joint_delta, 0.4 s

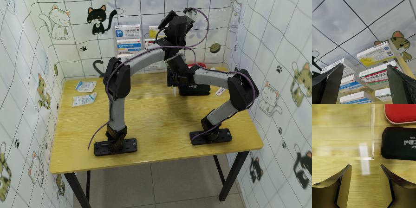R joints 38 65 41 -20 27 28, 278 -95 133, 79 3 -62, -1 -100 -6, 48. L joints -56 97 95 3 -51 36, 380 -74 405, 100 -8 1, -6 -81 -59, 72. Camera -692 134 1069, 66 -9 -74, -13 -99 0

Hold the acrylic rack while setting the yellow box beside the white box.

R507493503457523502501 L492486488470488506499
